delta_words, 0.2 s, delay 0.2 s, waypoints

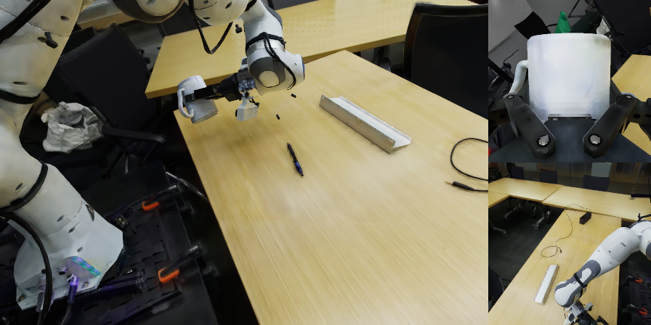R -239 436 807, -97 20 15, 23 52 82, 86. Camera 556, -12 66 74, 98 18 0

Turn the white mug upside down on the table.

R left 8 down 11 away 36 tipaway 22 ccw 10 close 40
